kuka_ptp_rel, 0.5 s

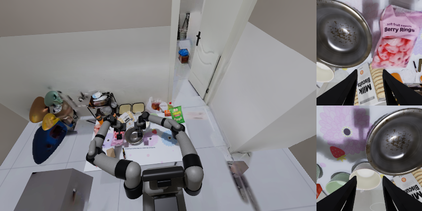R joints -76 -6 -76 -57 -27 -32 -68, 467 146 170, 12 1 -99, 0 100 1, 40. L joints -57 56 -48 -80 -69 -71 -35, 468 317 169, 13 0 -99, -1 100 0, 39. Camera -105 17 1197, 63 -4 -78, -10 -99 -3

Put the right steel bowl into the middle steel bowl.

END
